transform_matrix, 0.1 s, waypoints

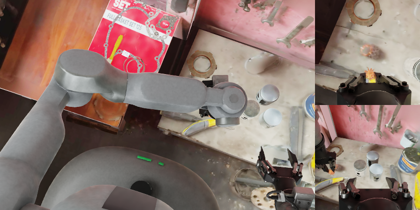R 326 -303 201, 67 18 -72, 25 -97 0, 71. L 393 -117 51, 5 2 -100, 36 -93 0, 19. Camera 167 -20 1273, 16 6 -99, 33 -94 0
right matrix: 0.696 0.250 0.673 0.326 0.178 -0.968 0.176 -0.303 0.695 -0.002 -0.719 0.201; gripper: 0.071
left matrix: 0.932 0.360 0.048 0.393 0.359 -0.933 0.022 -0.117 0.052 -0.003 -0.999 0.051; gripper: 0.019

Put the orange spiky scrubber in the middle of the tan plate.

right matrix: 0.700 0.244 0.671 0.326 0.173 -0.970 0.172 -0.303 0.693 -0.004 -0.721 0.201; gripper: 0.072
left matrix: 0.928 0.367 0.056 0.427 0.366 -0.930 0.026 -0.101 0.061 -0.003 -0.998 0.052; gripper: 0.000
